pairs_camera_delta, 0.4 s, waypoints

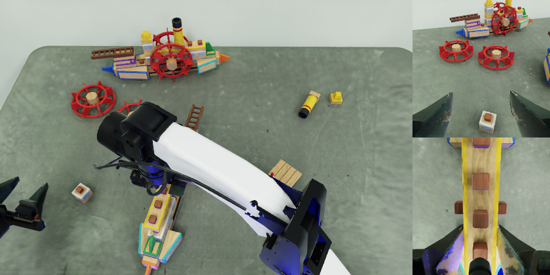R -85 104 641, 3 46 89, 97 21 -15, 31. L -337 92 578, 21 -54 82, 98 18 -13, 59. Camera 715, 0 -57 -82

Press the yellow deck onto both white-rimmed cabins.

R: position x=+1 y=+3 z=+2 rotation rx=-0.3 ry=+0.5 rz=-0.3 grip=-31 | L: position x=+0 y=+0 z=+0 grip=+1
